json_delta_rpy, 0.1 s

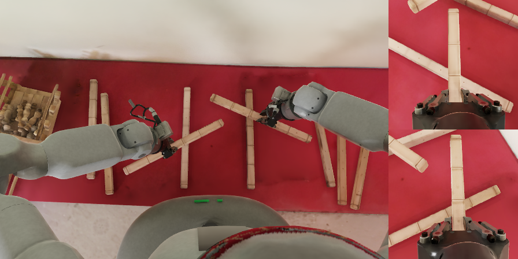R 491 -173 79, 13 32 -94, 92 -40 0, 20. L 387 119 80, 17 -30 -94, -87 -49 0, 22. Camera 114 47 1247, 27 1 -96, 2 -100 0

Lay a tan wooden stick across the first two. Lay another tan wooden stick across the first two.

{"right": {"position": {"x": 2.8, "y": 10.4, "z": -0.5}, "rotation": {"roll": 0.2, "pitch": 0.3, "yaw": 3.4}, "grip": 0.00}, "left": {"position": {"x": -4.1, "y": -9.9, "z": 0.2}, "rotation": {"roll": 0.1, "pitch": -0.1, "yaw": -4.0}, "grip": 0.00}}
